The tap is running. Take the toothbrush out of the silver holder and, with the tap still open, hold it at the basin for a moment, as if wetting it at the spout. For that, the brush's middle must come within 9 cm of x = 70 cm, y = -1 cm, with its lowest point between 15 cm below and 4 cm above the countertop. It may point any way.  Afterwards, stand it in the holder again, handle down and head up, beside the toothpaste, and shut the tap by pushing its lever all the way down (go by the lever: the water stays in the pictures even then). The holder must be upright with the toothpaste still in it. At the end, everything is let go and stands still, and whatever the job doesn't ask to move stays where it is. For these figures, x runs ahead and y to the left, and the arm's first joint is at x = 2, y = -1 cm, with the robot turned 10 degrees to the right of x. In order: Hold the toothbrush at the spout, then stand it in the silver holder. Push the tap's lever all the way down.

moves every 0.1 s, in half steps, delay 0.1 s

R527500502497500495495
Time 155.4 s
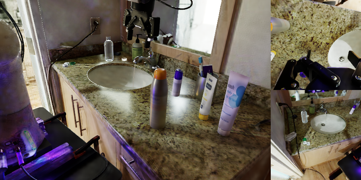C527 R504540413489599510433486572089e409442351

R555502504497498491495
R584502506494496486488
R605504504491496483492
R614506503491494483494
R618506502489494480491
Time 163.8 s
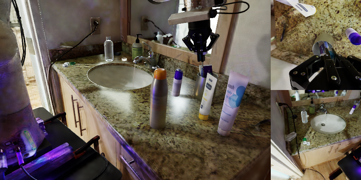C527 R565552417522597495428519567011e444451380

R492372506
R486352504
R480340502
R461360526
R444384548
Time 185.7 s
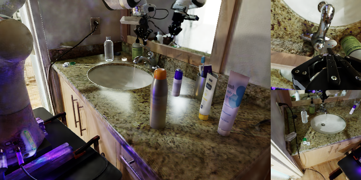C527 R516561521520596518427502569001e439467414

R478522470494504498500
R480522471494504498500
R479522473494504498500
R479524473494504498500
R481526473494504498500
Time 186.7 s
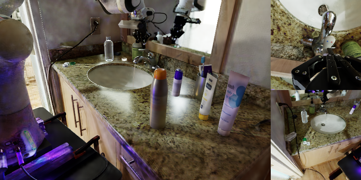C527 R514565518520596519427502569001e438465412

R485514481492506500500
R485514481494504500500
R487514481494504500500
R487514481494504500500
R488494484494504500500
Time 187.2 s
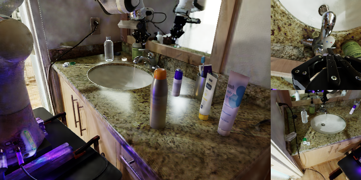C527 R514565518521596518428503569001e438465412

R491474487494502500500
R488440478494502500529
R484408470494502500529
R475386457494502500540
R469380445494502500540
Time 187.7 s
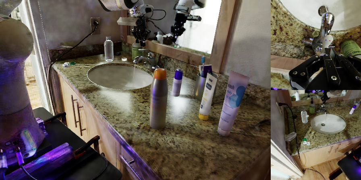C527 R513559517521596518428503570016e437463410

R467398442494502500540
R469418443494502500540
R478450454494502498540
R488474465494504498540
R493488475494504498534
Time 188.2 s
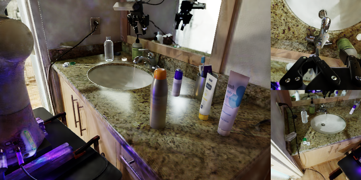C527 R509544512520596518428502569059e433455402

R496494480494504498525
R498492485494504498517
R500488485496504499508
R500488487
R498490491
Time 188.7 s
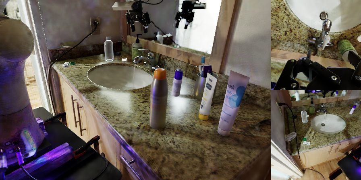C527 R508543510521596516429504570089e432454401

R498494493
hold
hold
hold
hold
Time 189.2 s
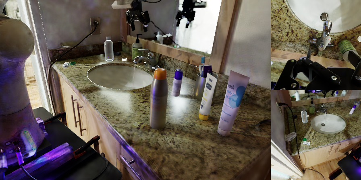C527 R508542509521597515429504571089e431454400

hold
hold
hold
hold
hold
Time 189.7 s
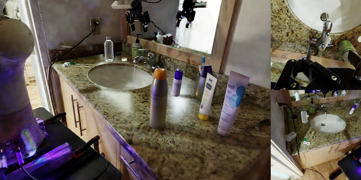C527 R508542508521597515429504571089e431454400

hold
hold
hold
hold
hold
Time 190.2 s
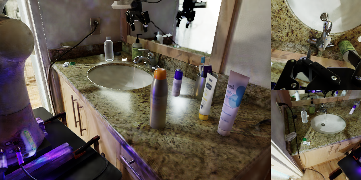C527 R508542508521597515429504571089e431454400

hold
hold
hold
hold
hold
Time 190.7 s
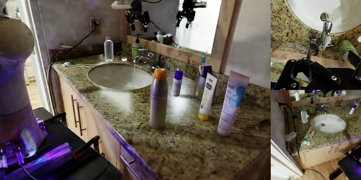C527 R508542508521597515429504571089e431454400

done
